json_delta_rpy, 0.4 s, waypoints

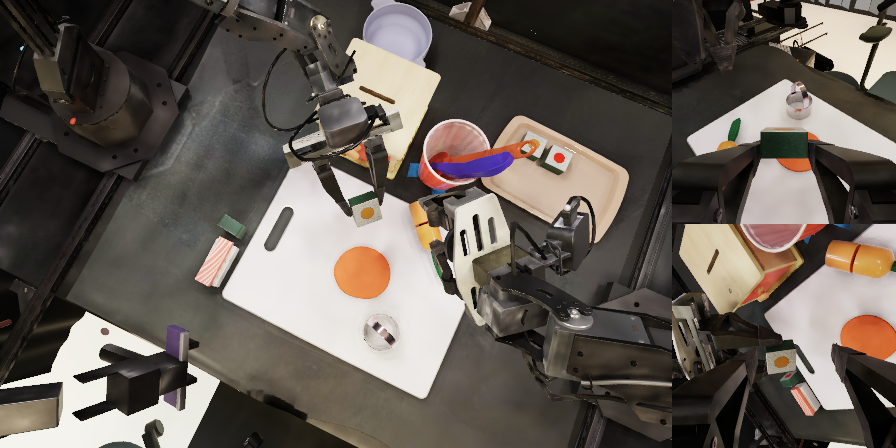R 5 -72 198, 41 48 -78, -52 -58 -63, 57. L 6 17 146, -61 -64 -47, -71 70 -3, 35. Camera -137 -9 707, 18 8 -98, 43 -90 0

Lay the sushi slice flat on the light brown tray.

{"right": {"position": {"x": -11.3, "y": 23.4, "z": 6.0}, "rotation": {"roll": 1.7, "pitch": -2.3, "yaw": 3.1}, "grip": 1.00}, "left": {"position": {"x": 9.6, "y": -19.8, "z": 14.0}, "rotation": {"roll": -2.2, "pitch": 3.5, "yaw": 4.8}, "grip": 0.00}}
